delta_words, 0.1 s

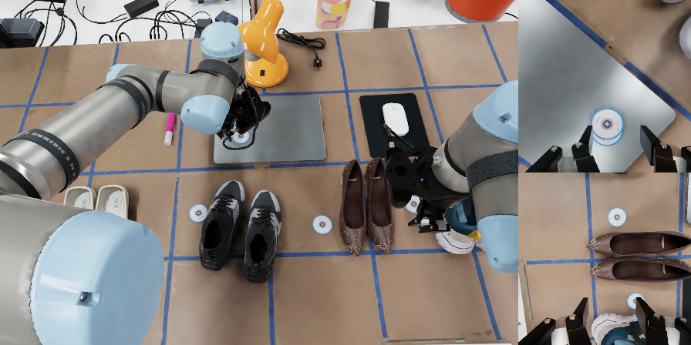R 267 614 201, 0 100 0, 1 0 100, 57. L -87 754 467, 0 100 -1, -76 0 -65, 57. Camera 815, -4 91 42, 100 4 0

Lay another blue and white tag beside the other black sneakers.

R right 0 close 1 L right 11 down 23 away 6 ccw 3 open 1
